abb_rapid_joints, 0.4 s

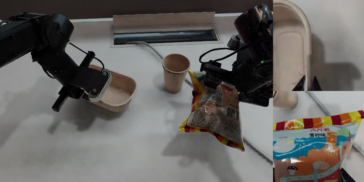R joints 18 87 73 -49 0 35, 358 -189 151, 39 14 -91, -25 -93 -26, 69. L joints -15 124 106 -61 23 108, 431 121 72, 2 -43 -90, -83 50 -25, 7. Camera -40 34 626, 66 -4 -75, -6 -100 0
T_ROB_R: MoveAbsJ [18.2,87.1,73.4,-49.0,0.3,35.5], vmax, fine, tool0;
T_ROB_R: g_MoveTo 68.6;
T_ROB_L: MoveAbsJ [-15.4,124.1,105.8,-61.1,23.3,107.7], vmax, fine, tool0;
T_ROB_L: g_MoveTo 6.6;

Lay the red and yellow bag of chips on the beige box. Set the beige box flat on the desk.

T_ROB_R: g_MoveTo 64.3;
T_ROB_L: MoveAbsJ [-32.9,107.8,78.5,-35.3,9.3,63.2], vmax, fine, tool0;
T_ROB_L: g_MoveTo 2.2;
